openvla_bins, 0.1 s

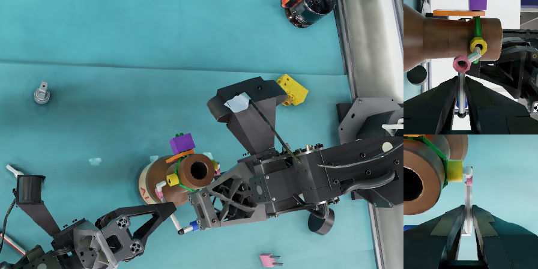R 33 81 611, -36 20 91, 87 -28 41, 4. L -47 94 583, 80 -45 39, 33 -21 -92, 4. Camera 696, 37 -21 -90

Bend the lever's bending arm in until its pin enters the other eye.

128 128 128 128 128 128 0 127 129 128 131 128 121 0
